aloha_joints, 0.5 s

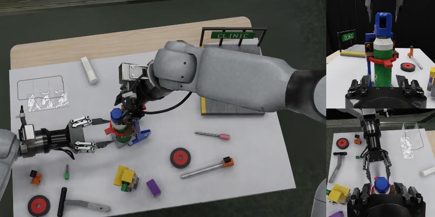R joints 49 71 -97 85 81 -25 -32, 506 90 195, 2 49 -87, 100 -5 0, 52. L joints 13 -44 48 -57 -60 -27 66, 501 120 71, 9 -96 -25, -100 -9 0, 57. Camera 107 29 1270, 35 -5 -94, -14 -99 0
[0.224, -0.771, 0.834, -0.996, -1.050, -0.472, 1.147, 0.65, 0.858, 1.232, -1.693, 1.490, 1.422, -0.443, -0.565, 0.59]

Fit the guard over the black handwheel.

[0.224, -0.793, 0.838, -1.003, -1.034, -0.462, 1.117, 0.65, 0.862, 1.227, -1.698, 1.501, 1.408, -0.433, -0.567, 0.53]
